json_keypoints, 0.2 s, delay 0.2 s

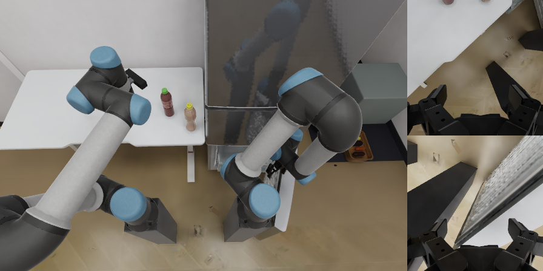R 206 -419 397, -35 9 -93, 32 -92 -21, 85. L 328 248 817, 1 -1 -100, -68 -74 -1, 85. Camera -191 -20 1560, 49 -1 -87, -2 -100 0
{"right": {"points": [248.4, -429.6, 508.4, 189.3, -370.3, 407.7, 222.8, -467.3, 385.5]}, "left": {"points": [326.3, 248.8, 936.9, 292.5, 209.4, 816.6, 363.4, 286.9, 817.2]}}

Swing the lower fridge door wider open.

{"right": {"points": [236.4, -422.4, 484.6, 172.6, -362.0, 387.4, 214.6, -454.1, 359.4]}, "left": {"points": [326.2, 248.8, 936.7, 292.4, 209.5, 816.4, 363.4, 286.9, 817.0]}}
